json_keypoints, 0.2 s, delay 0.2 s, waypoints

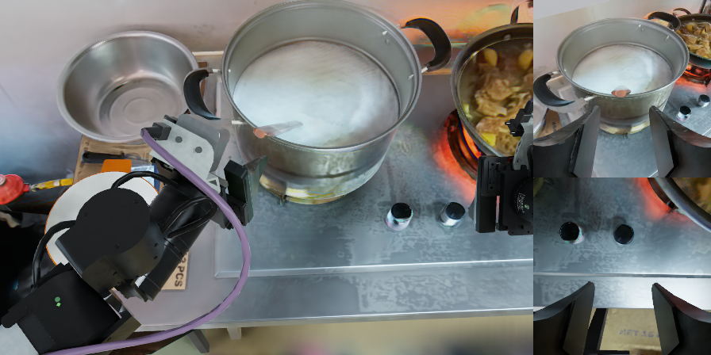R 253 -335 179, 64 1 -77, 1 -100 0, 59. L 265 25 337, 84 -54 0, -54 -84 0, 51. Camera -30 3 803, 49 -1 -87, -4 -100 -1
{"right": {"points": [176.3, -336.2, 271.5, 252.2, -295.5, 178.9, 253.1, -374.9, 178.8]}, "left": {"points": [164.0, 90.1, 337.5, 246.0, -4.3, 337.0, 284.1, 55.1, 337.3]}}

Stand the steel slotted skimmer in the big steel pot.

{"right": {"points": [176.4, -335.1, 271.6, 251.7, -294.6, 178.4, 252.5, -374.5, 178.6]}, "left": {"points": [164.4, 89.8, 329.9, 247.7, -3.6, 323.8, 285.3, 57.5, 324.4]}}
